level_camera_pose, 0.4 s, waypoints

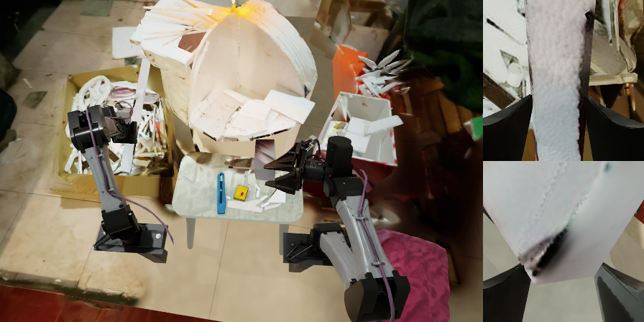R 90 706 329, -94 23 26, 13 93 -35, 62. L -504 1134 698, 1 85 52, 100 1 -4, 53. Camera 1389, 2 89 46, 100 -2 0
R523677332406523526513593465062 L374784424501585552600501496053

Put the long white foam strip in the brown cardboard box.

R523677332406523526513593465022 L374794423502586551600501495013
